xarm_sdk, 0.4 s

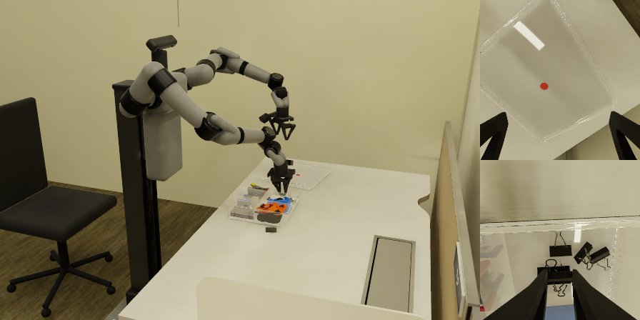R 451 137 43, 7 12 -99, 100 -1 6, 22. L 362 413 196, 0 0 -100, -71 70 0, 89. Camera 943 -1638 850, -34 88 -34, 93 36 0
right.set_servo_cartesian([451.3, 137.5, 43.4, 176.3, -6.9, 89.6])
right.set_gripper_position(204)
left.set_servo_cartesian([361.8, 413.1, 196.0, -179.8, 0.2, -134.4])
left.set_gripper_position(843)

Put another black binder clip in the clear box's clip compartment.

right.set_servo_cartesian([455.0, 140.6, 33.4, 175.2, -7.2, 90.0])
right.set_gripper_position(142)
left.set_servo_cartesian([361.8, 413.2, 196.0, -179.8, 0.2, -134.4])
